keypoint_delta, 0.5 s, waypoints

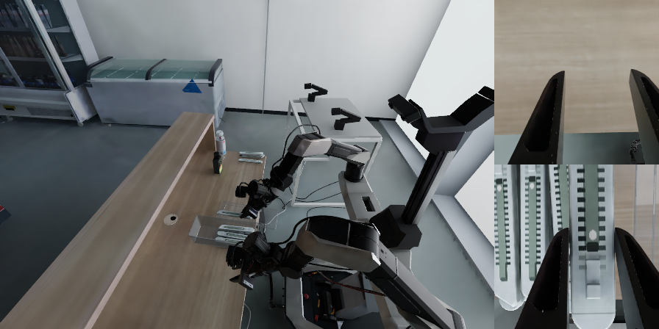R -19 751 600, -65 76 1, 17 13 98, 22. L -42 728 340, -70 70 12, 17 0 99, 33. Camera 864, 0 62 78, 100 0 0

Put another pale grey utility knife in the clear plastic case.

R494504440503502523495496480 L500499500500500505499500496
